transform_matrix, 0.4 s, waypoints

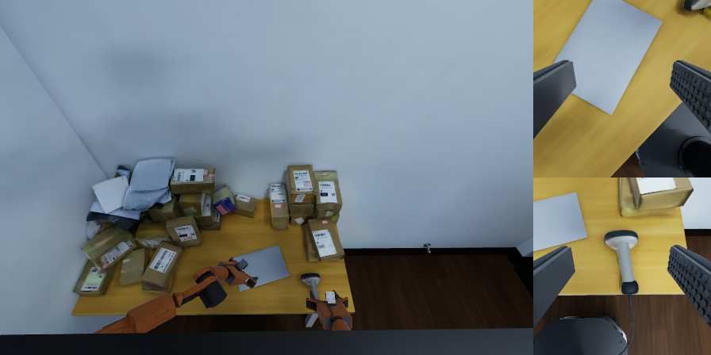R 352 -208 220, 65 0 -76, 0 -100 0, 72. L 449 60 174, 35 -36 -86, -70 -71 1, 73. Base. Camera 59 1 1181, 66 -1 -75, -1 -100 0
right matrix: 0.756 0.003 0.655 0.352 0.002 -1.000 0.001 -0.208 0.655 0.000 -0.756 0.220; gripper: 0.072
left matrix: 0.616 -0.705 0.353 0.449 -0.606 -0.710 -0.359 0.060 0.503 0.007 -0.864 0.174; gripper: 0.073
base: 0.000 0.000 0.000

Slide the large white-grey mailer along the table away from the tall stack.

right matrix: 0.755 0.002 0.656 0.353 0.002 -1.000 0.001 -0.208 0.656 0.000 -0.755 0.220
base: 0.019 0.000 0.000
